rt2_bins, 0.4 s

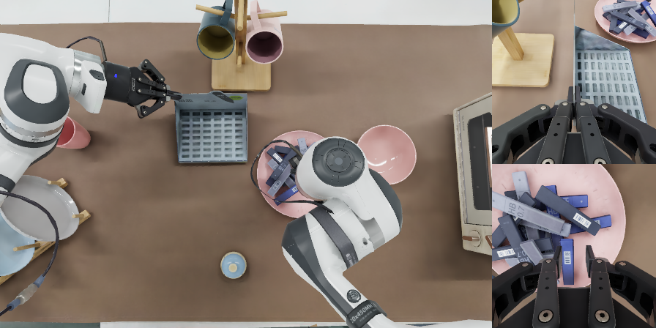R 477 -148 82, -3 -7 -100, -83 -55 6, 31. L 684 160 134, 0 -77 -64, -100 -1 1, 3. Camera 439 -1 854, 12 0 -99, -1 -100 0

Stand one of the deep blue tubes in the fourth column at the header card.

0 128 128 119 129 128 129 165 128 128 124 128 128 128 255
